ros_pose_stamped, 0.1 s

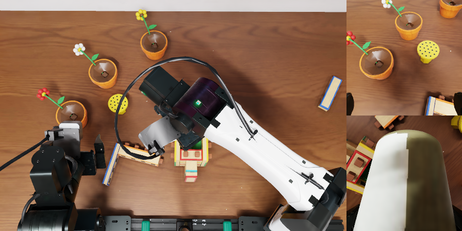R 244 23 236, 19 12 -97, 78 58 23, 74. L 208 260 217, 81 5 -59, 3 -100 -4, 89. Camera 24 31 901, 34 0 -94, 0 -100 0
right_pose: {position: {x: 0.2438, y: 0.0226, z: 0.2358}, orientation: {x: 0.445, y: 0.888, z: 0.099, w: 0.059}}
right_gripper: {position: 0.0738}
left_pose: {position: {x: 0.2083, y: 0.2597, z: 0.2172}, orientation: {x: -0.892, y: -0.005, z: -0.452, w: 0.027}}
left_gripper: {position: 0.0894}

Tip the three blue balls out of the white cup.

right_pose: {position: {x: 0.2220, y: 0.0365, z: 0.1893}, orientation: {x: 0.437, y: 0.894, z: 0.098, w: 0.015}}
right_gripper: {position: 0.0331}
left_pose: {position: {x: 0.2081, y: 0.2543, z: 0.2269}, orientation: {x: -0.886, y: -0.012, z: -0.464, w: 0.005}}
left_gripper: {position: 0.0904}
